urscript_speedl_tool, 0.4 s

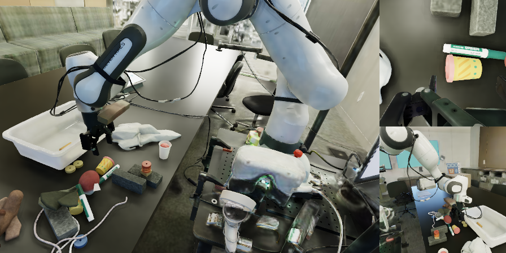R -245 540 645, 16 99 -5, -31 0 -95, 75. Camera 644, 8 52 85, 99 -16 0

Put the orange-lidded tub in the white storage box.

speedl(in_tool([0.002, 0.000, 0.032, 0.02, 0.04, -0.01]), a=5)
rq_move(27)
